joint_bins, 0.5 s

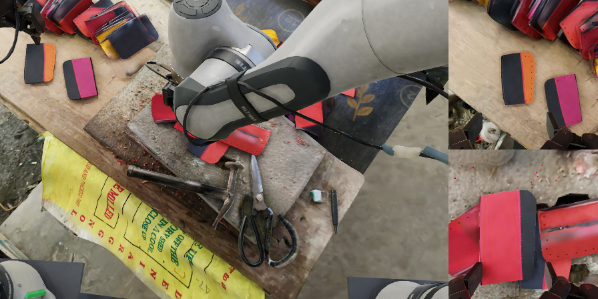R joints 20 28 28 -121 -13 143 85, 365 51 72, -8 3 -100, -48 -87 2, 79. L joints 24 12 -18 -133 6 143 -5, 515 442 124, -1 0 -100, 11 -99 0, 82. Camera -1 1 876, 37 -2 -93, 5 -100 4

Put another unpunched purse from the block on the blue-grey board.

129 128 127 128 128 129 128 229 128 128 128 128 128 128 128 235
